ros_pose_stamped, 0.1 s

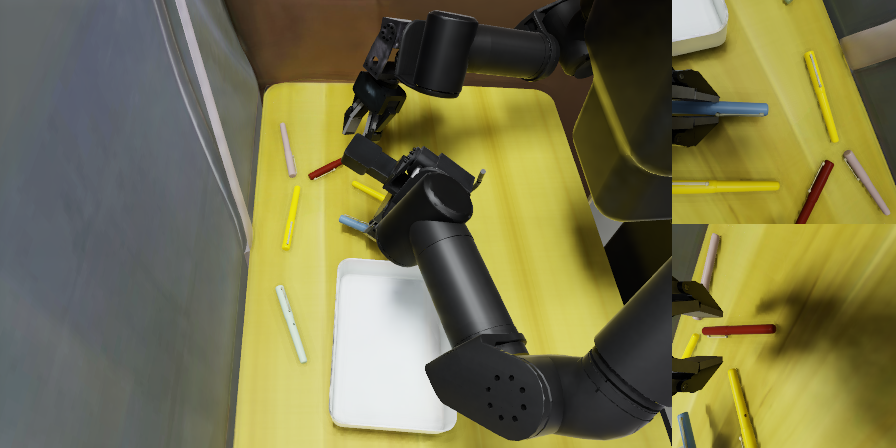R 327 -235 71, 39 24 -89, -52 85 0, 39. L 304 -42 47, 35 -18 -92, -48 -87 -1, 15. Camera 384 476 854, -1 -55 -84, -100 3 0
right_pose: {position: {x: 0.3273, y: -0.2348, z: 0.0708}, orientation: {x: -0.265, y: 0.935, z: 0.066, w: 0.226}}
right_gripper: {position: 0.0390}
left_pose: {position: {x: 0.3038, y: -0.0417, z: 0.0472}, orientation: {x: 0.948, y: -0.246, z: 0.196, w: 0.046}}
left_gripper: {position: 0.0145}

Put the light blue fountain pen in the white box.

right_pose: {position: {x: 0.3273, y: -0.2346, z: 0.0709}, orientation: {x: -0.265, y: 0.935, z: 0.067, w: 0.226}}
right_gripper: {position: 0.0397}
left_pose: {position: {x: 0.3073, y: -0.0119, z: 0.1000}, orientation: {x: 0.953, y: -0.217, z: 0.204, w: 0.044}}
left_gripper: {position: 0.0000}
